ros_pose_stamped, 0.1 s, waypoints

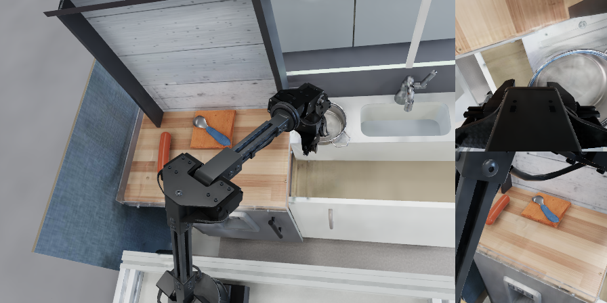R 326 -205 47, -1 1 -100, 95 -31 -1, 35. Camera -6 -250 733, 39 29 -87, 10 -96 -27
pose: {position: {x: 0.3260, y: -0.2052, z: 0.0466}, orientation: {x: -0.809, y: -0.587, z: -0.001, w: 0.006}}
gripper: {position: 0.0350}

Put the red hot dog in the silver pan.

pose: {position: {x: 0.3266, y: -0.2040, z: 0.0541}, orientation: {x: -0.809, y: -0.588, z: -0.001, w: 0.005}}
gripper: {position: 0.0502}
